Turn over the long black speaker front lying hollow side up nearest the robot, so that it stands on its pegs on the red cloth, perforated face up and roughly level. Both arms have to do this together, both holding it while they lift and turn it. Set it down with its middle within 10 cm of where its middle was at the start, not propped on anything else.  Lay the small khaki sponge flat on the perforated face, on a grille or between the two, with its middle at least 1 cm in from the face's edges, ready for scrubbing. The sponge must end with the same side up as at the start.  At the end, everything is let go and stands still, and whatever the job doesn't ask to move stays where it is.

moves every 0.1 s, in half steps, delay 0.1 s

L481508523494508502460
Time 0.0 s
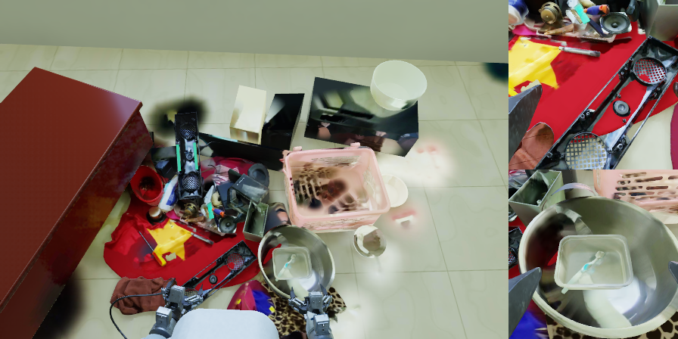C561 R545830314493557582600501508102e562753169 L442830317519557580598498479102e406754178

L464514543491516504460
L446512562492518506460
L466508538493512503479
L466512538493512505491
L466522542489518505500
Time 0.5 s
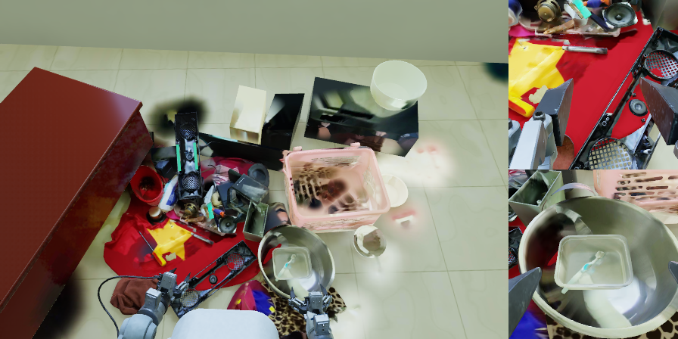C561 R545830314493557582600501508102e562753169 L435833326527564572594497467054e395759189

L448520557490520508500
L451524555489522509500e418502595
L453530552487522510500e418494604
L459528543488518507500
L462534540488520507500
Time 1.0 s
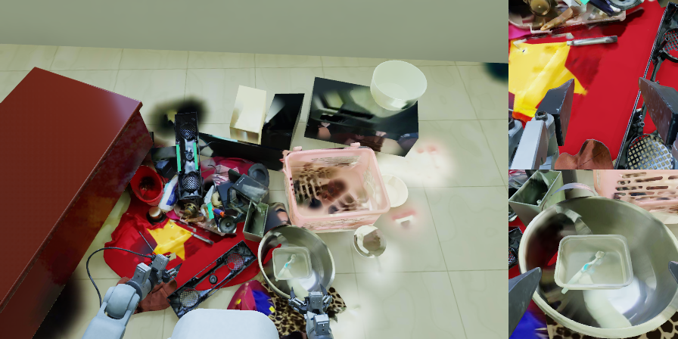C561 R545830314493557582600501508102e562753169 L424839338535572559587499450053e378761210

L463542541485526511500
L463532537489518511500
L466536534489520511500
L471550529486528512500e470482599
L469532530493516509500e476484573
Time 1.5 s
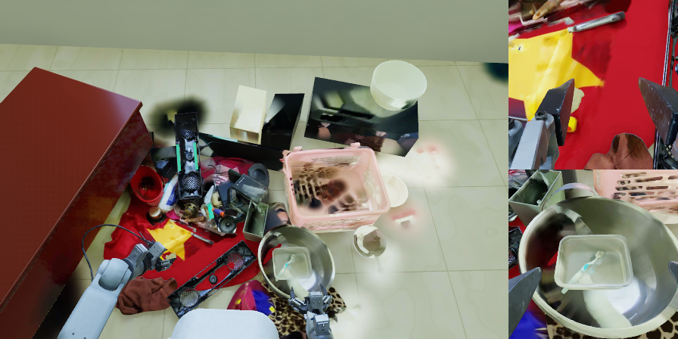C561 R545830314493557582600501508102e562753169 L418848346540581543575498433053e369759231

L473536524492518512500
L479554517486528514500
L479534522493516509500
L481534517495514509500
L492544506491520510500
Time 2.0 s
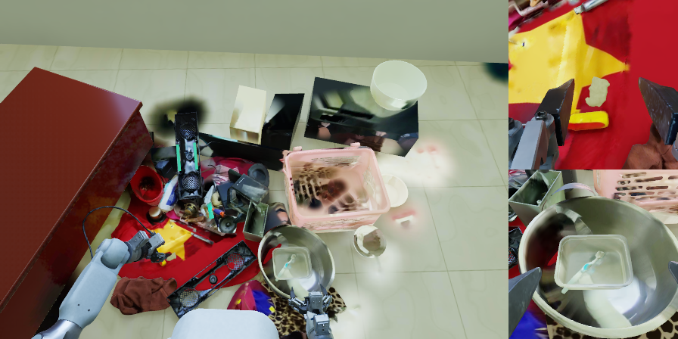C561 R545830314493557582600501508102e562753169 L412857352538587530562500421053e367758249

L490540513492518512500
L491522510497510508500
L495520504498508505500
L496524500496510506500
L498522501496510506500
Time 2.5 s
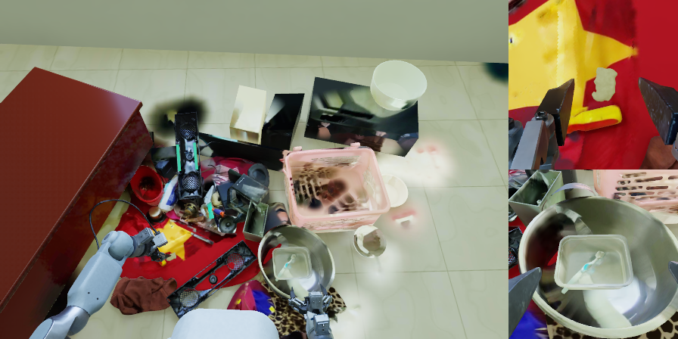C561 R545830314493557582600501508102e562753169 L410864353535591521552500414053e369759258

L498518501497508503500
L498516501497506503500
L496518500498506505500
L498516501500508504500
L498516501497506503500
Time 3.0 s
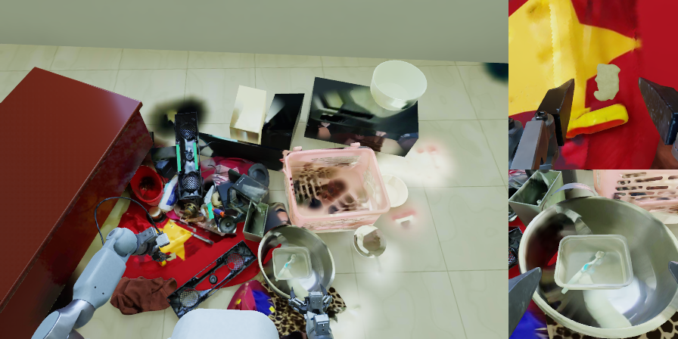C561 R545830314493557582600501508102e562753169 L410868354532593517546500411053e372760262

L500510500
hold
hold
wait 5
L500524496500504500500
L503542492500506500500
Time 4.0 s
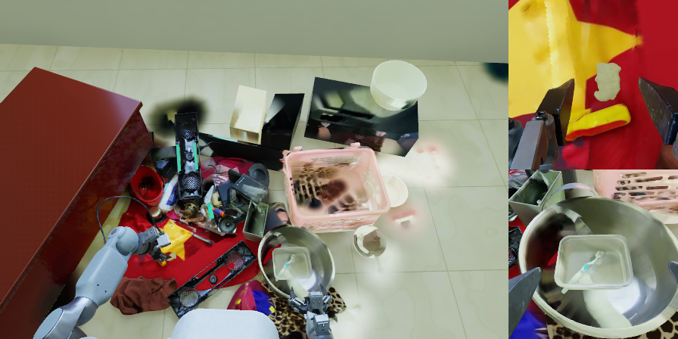C561 R545830314493557582600501508102e562753169 L410871354532594515544500410053e373761264

L502538490
L498530496
L497528503
L500528500500502500500
L499520498
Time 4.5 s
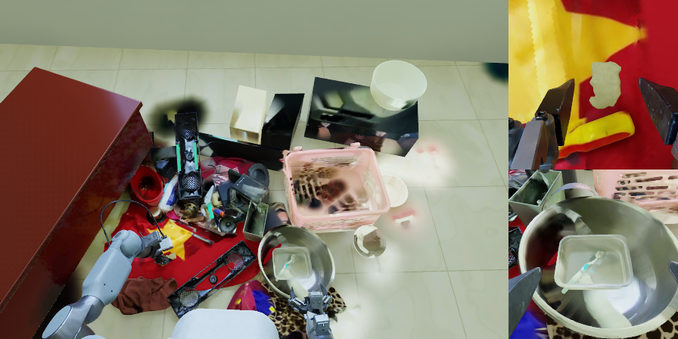C561 R545830314493557582600501508102e562753169 L411879353532594514541499409053e377764266

L498514501
L498514501
L500514500
L498516501
L501516502
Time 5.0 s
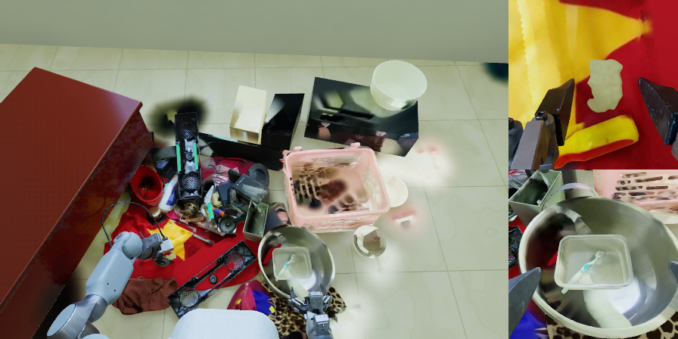C561 R545830314493557582600501508102e562753169 L410883352532594514541499409053e379765267

L500510500
L498504501502500499460
L499500503502500499460
L498500501500500500469
L500500500500500500488
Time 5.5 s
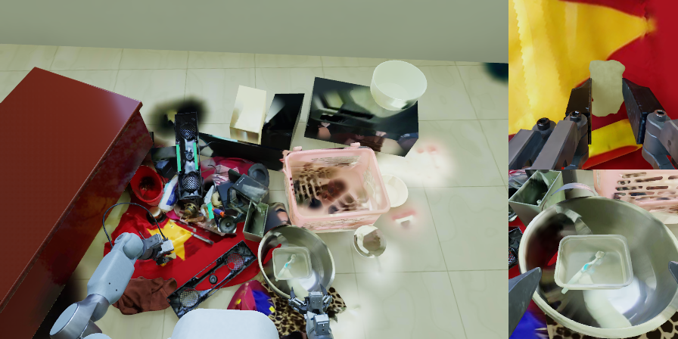C561 R545830314493557582600501508102e562753169 L411885353532594514541500409022e380766267

L500500500500500500492
L500500500500500500492
L500500500500500500492
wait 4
L502482506500490500490
L503464512500478500490
L508462518502472499490
L510472520502468499490
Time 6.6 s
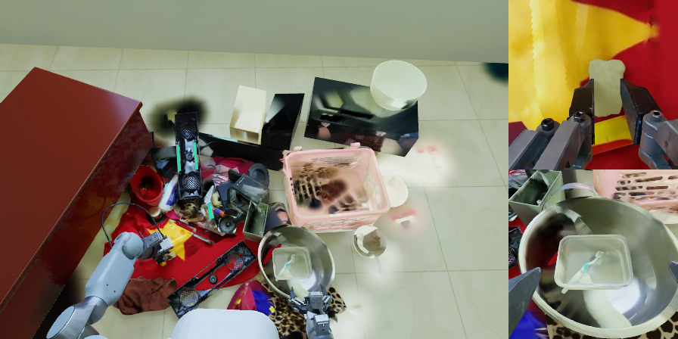C561 R545830314493557582600501508102e562753169 L410881354530594517550500414021e379766265

L513482521502466499490
L514486522502466499490
L514490524501466497490
L513492527501466497490
L513496525502464499490
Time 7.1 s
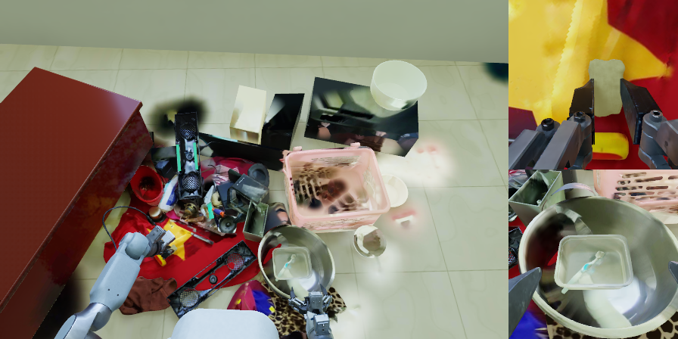C561 R545830314493557582600501508102e562753169 L412878359523594526574500433021e381769261

L513498525502464499490
L514504522501466497490
L507508523500466500490
L494516518498466505490e474466546
L499522509497470503490
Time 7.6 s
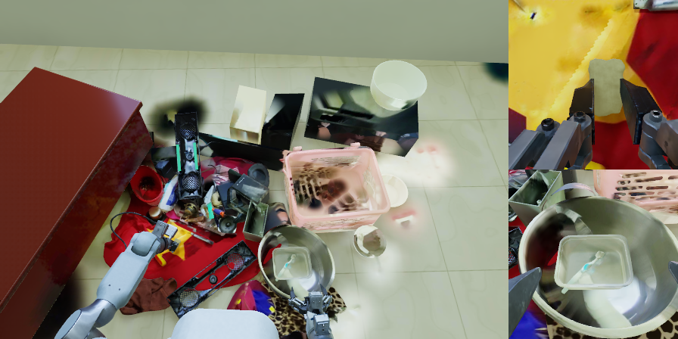C561 R545830314493557582600501508102e562753169 L415878366515593533592499461020e382769264

L502516506498482501490
L502512504500492500490
L498512505
L502514504e493486520
L500514504e491482525
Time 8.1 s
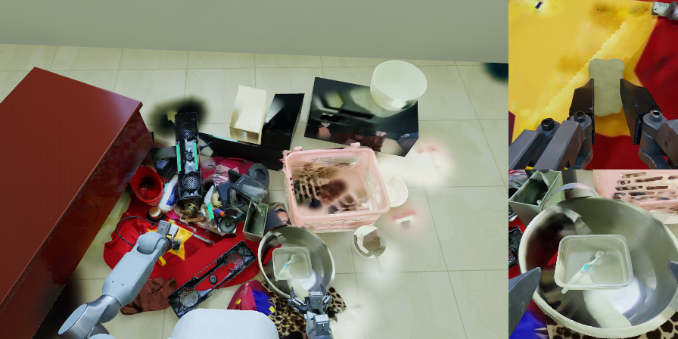C561 R545830314493557582600501508102e562753169 L416882368510594534596499472020e384769268

L493514505
L496510502
L500506500
Le496494506
Le494494507
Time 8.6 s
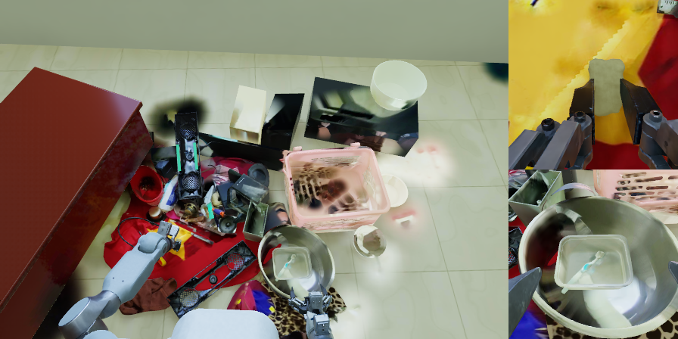C561 R545830314493557582600501508102e562753169 L416885368510594534596500472020e383767271

hold
hold
hold
L498498501500500500526
L498498501500500500526
